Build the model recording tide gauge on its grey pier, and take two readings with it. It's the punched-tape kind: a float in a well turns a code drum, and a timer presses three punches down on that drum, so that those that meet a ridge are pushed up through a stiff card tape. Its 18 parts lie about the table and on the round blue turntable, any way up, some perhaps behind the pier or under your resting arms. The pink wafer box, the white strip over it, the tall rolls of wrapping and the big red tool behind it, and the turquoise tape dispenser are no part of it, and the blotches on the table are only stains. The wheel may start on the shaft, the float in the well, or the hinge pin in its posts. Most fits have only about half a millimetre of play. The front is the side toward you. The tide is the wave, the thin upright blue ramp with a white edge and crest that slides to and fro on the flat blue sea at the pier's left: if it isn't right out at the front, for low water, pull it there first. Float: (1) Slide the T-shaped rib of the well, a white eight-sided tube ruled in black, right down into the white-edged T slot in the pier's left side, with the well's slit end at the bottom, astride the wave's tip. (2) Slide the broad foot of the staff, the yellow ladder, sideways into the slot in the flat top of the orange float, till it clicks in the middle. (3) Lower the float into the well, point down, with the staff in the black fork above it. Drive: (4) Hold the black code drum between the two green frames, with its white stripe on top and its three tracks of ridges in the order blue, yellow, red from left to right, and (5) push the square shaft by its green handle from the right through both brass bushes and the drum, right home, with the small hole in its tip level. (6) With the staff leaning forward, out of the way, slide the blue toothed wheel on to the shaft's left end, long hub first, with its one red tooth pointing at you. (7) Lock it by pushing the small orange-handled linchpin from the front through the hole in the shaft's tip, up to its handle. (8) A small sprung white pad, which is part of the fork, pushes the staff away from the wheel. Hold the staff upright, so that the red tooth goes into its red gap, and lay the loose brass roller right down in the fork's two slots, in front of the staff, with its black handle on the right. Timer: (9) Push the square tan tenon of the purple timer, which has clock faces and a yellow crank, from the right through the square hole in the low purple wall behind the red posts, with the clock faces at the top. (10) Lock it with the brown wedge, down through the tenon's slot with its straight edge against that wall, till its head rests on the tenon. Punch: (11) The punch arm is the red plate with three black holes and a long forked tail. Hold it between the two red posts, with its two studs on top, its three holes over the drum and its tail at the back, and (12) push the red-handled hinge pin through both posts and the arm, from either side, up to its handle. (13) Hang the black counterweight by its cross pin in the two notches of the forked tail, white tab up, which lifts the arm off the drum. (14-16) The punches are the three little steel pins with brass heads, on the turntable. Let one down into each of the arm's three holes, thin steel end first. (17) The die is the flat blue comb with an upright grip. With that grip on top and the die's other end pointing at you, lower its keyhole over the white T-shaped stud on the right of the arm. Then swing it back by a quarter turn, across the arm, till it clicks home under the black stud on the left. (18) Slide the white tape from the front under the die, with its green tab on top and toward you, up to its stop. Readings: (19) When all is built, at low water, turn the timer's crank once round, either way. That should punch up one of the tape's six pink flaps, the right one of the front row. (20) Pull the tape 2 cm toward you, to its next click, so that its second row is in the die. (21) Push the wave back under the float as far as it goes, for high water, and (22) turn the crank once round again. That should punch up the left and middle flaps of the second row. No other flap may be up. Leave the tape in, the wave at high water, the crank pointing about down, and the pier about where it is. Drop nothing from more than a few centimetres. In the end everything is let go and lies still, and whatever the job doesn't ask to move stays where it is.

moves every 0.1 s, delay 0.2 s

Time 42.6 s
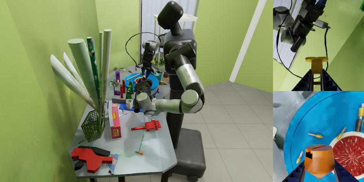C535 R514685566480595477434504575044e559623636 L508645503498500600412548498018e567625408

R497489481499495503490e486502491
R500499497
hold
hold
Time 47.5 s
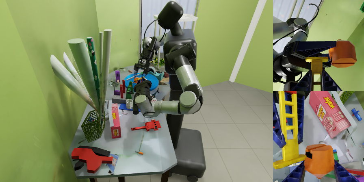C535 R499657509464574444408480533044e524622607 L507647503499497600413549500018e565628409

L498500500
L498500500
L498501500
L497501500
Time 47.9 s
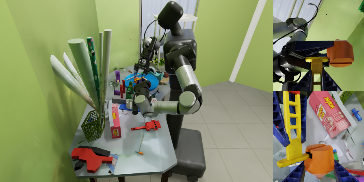C535 R499657509464574444408480533044e524622607 L506647503499497600413549500018e564628409

L498501500
L498501500
L497501500
L497501500
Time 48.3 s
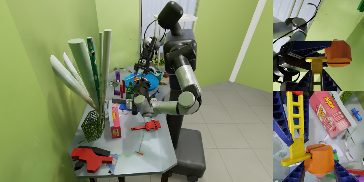C535 R499657509464574444408480533044e524622607 L505648503499497600413549500018e563629410

L497501500
L497502500
L498502500
L498501500
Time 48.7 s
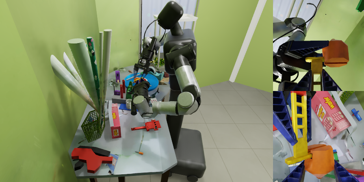C535 R499657509464574444408480533044e524622607 L504648503499497600413549500018e563630410

L497501500
L498501500
L499501500
hold
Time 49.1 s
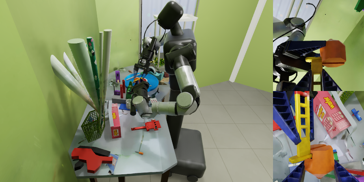C535 R499657509464574444408480533044e524622607 L503649503499497600413549500018e562630410

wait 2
L497502500
L495503500
L494503500
L494503500
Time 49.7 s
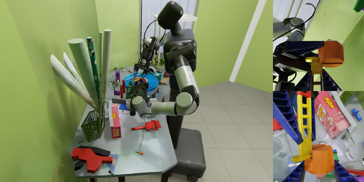C535 R499657509464574444408480533044e524622607 L502649503499497600413549500018e561631410

L495503500
L496503499
L496502500
L495503500
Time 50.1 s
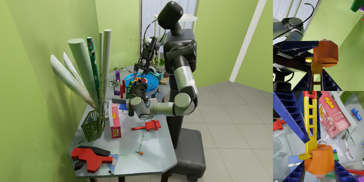C535 R499657509464574444408480533044e524622607 L500650503499497600413549501018e559632411

L497502500
L497502500
L497502500
L497502500
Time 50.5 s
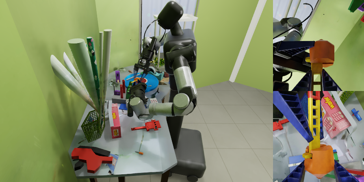C535 R499657509464574444408480533044e524622607 L499651503499497600413549500018e558632412

L497502500
L498501500
L498501500
L497502500
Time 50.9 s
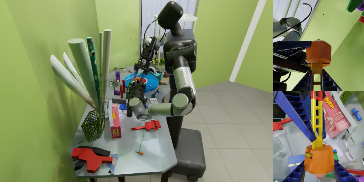C535 R499657509464574444408480533044e524622607 L498652503499497600413549501018e557633412

L496502500
L497502500
L497502500
hold
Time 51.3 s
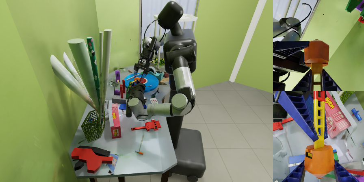C535 R499657509464574444408480533044e524622607 L497652503499497600413549501018e556633412

hold
L502499500
L503498500
L502498500
L501499499
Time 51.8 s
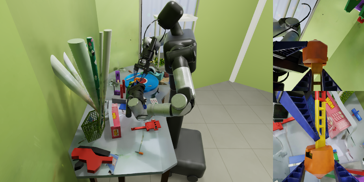C535 R499657509464574444408480533044e524622607 L497652503499497600413549501018e556634412

hold
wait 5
L500500500500500500514
L500500500500500500512
L500500500500500500509
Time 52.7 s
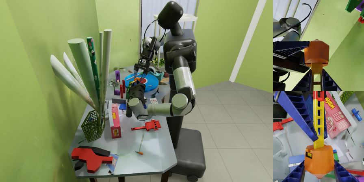C535 R499657509464574444408480533044e524622607 L498652503499497600413549500019e557633412

hold
hold
hold
L498498495500500500514
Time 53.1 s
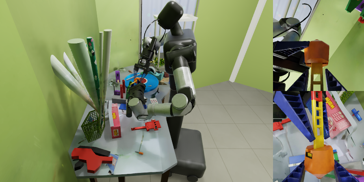C535 R499657509464574444408480533044e524622607 L498652503499497600413549500028e557633412

L497495490500500500514
L496495487500500500508
L497495487
L497496486
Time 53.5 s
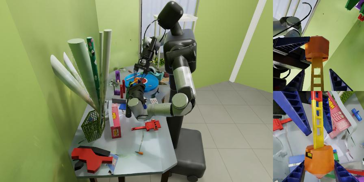C535 R499657509464574444408480533044e524622607 L497650500499497600413549501042e556632411

L496496486
L496495487
L496495487
L498498492
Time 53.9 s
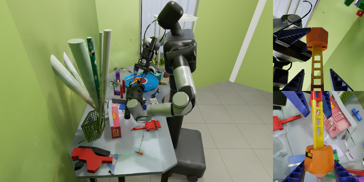C535 R499657509464574444408480533044e524622607 L495648495499497600413549501042e556630410

L498497491499499500500
L497495488
L497494487
L497495487
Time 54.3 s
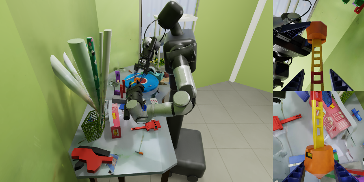C535 R499657509464574444408480533044e524622607 L494646491499497600413549500042e556628409

L497496487
L496496487
L497497490
L497497491
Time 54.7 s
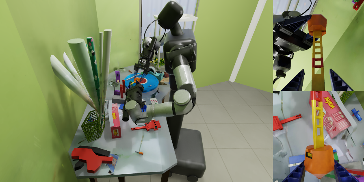C535 R499657509464574444408480533044e524622607 L493644486499497600413549500042e555625408

L498496491
L497496491
L498497492e501504502
L498498493e502505503
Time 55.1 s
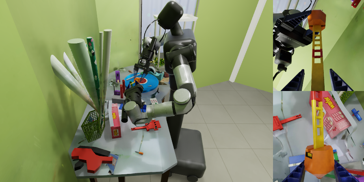C535 R499657509464574444408480533044e524622607 L492642482498497600413549500042e555625407

L498498494499500500500
L498498494
L498498494
L498498495
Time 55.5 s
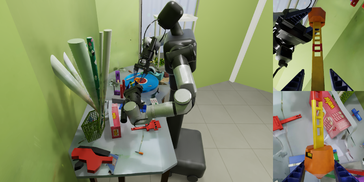C535 R499657509464574444408480533044e524622607 L492641480499498600413549500042e555625407

L499498496e501505502
L499498497e501506503
L498499497
L499499497
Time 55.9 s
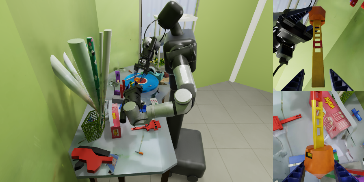C535 R499657509464574444408480533044e524622607 L491641478499498600413549500042e555625407

L499499497
L499499496
L499499496
L499498497
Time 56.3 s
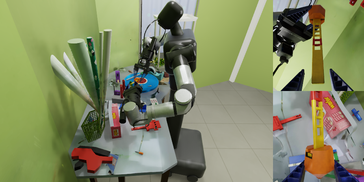C535 R499657509464574444408480533044e524622607 L491640477499499600413549500042e555625407

L498498497
L498498496
L499498496
L499498497
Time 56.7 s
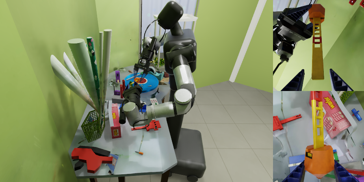C535 R499657509464574444408480533044e524622607 L491640475499499600413549499042e555625407

L499499498
hold
hold
hold
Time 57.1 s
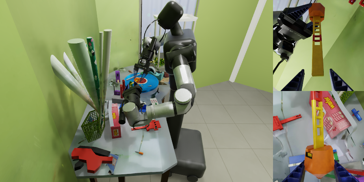C535 R499657509464574444408480533044e524622607 L491639475498499600413549499042e555625407

hold
L500501499501499499500
L501502499503498499500
L501504500503498498500
L501505500503498498500
L501504500502498498500
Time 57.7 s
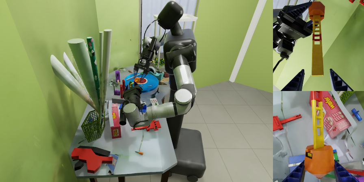C535 R499657509464574444408480533044e524622607 L491640475497496600413550499042e555626408

L501503500
hold
L500500501501500500460
L500500501501500500460
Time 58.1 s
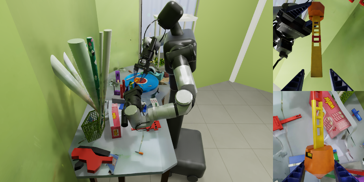C535 R499657509464574444408480533044e524622607 L491640474495495600414551499042e556627408

L500500500500500500472
L501500500500500500483
L501500500500500500483
L500500500500500500483
